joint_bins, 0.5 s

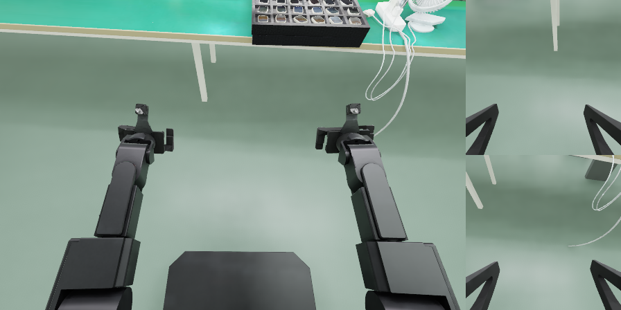R joints -5 9 -1 -87 -1 -1 34, 602 -290 -85, 85 -12 -52, -5 -99 14, 99. L joints 5 -9 1 86 0 0 -35, 601 281 -95, 83 11 -55, 3 -99 -15, 99. Torso joints 80. Base. Camera 217 25 428, 50 1 -87, 1 -100 0

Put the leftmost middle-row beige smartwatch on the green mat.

128 128 128 128 128 128 128 253 151 128 137 129 133 135 78 205 128 128 128 128
